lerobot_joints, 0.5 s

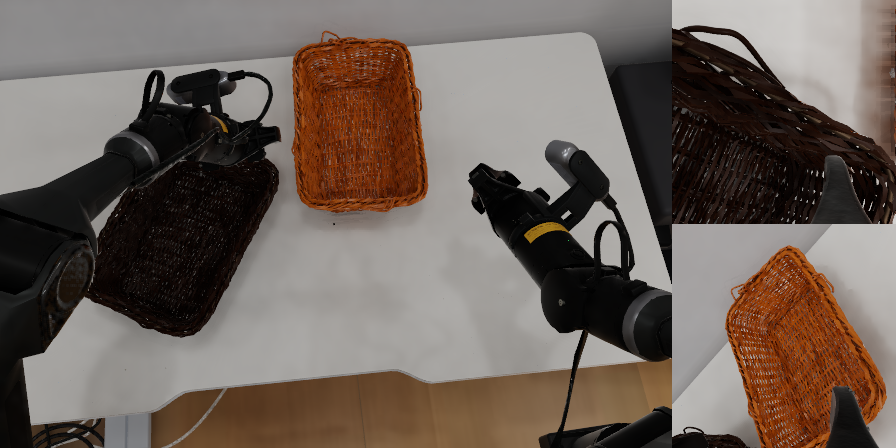R joints 20 78 -19 24 -25 35, 322 -227 260, 83 12 -55, -35 -66 -67, 31. L joints -24 127 -87 -7 26 -22, 464 76 145, 36 -24 -90, -4 -97 24, 39. Camera 10 -6 949, 37 -4 -93, -11 -99 0
{"right_j1.pos": 20.3, "right_j2.pos": 78.0, "right_j3.pos": -19.1, "right_j4.pos": 23.7, "right_j5.pos": -25.0, "right_j6.pos": 35.1, "right_grip.pos": 31, "left_j1.pos": -24.0, "left_j2.pos": 126.9, "left_j3.pos": -86.7, "left_j4.pos": -6.8, "left_j5.pos": 25.7, "left_j6.pos": -21.9, "left_grip.pos": 39}

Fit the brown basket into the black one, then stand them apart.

{"right_j1.pos": 20.3, "right_j2.pos": 78.0, "right_j3.pos": -19.1, "right_j4.pos": 23.7, "right_j5.pos": -25.0, "right_j6.pos": 35.1, "right_grip.pos": 31, "left_j1.pos": -26.4, "left_j2.pos": 134.2, "left_j3.pos": -98.7, "left_j4.pos": -8.3, "left_j5.pos": 31.8, "left_j6.pos": -23.8, "left_grip.pos": 38}
